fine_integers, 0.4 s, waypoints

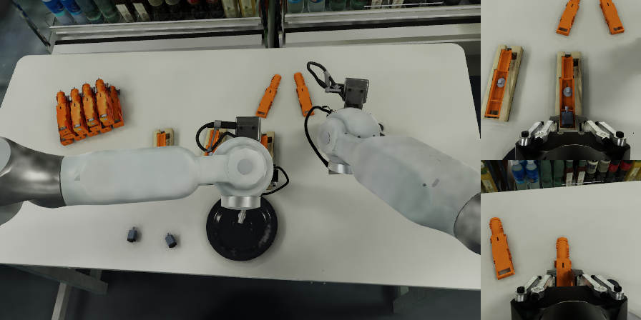R 669 -311 14, 61 -9 -79, -15 -99 0, 23. L 507 -114 28, 34 0 -94, -1 -100 0, 26. Camera 154 -205 872, 42 15 -90, 6 -99 -13
66858,-31139,1426,29156,-2188,10053,2328,50733,-11363,2847,30906,-112,5473,2625

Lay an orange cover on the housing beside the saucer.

66859,-31122,1434,29155,-2208,10053,1226,50032,-11388,4461,30929,-116,5451,2578
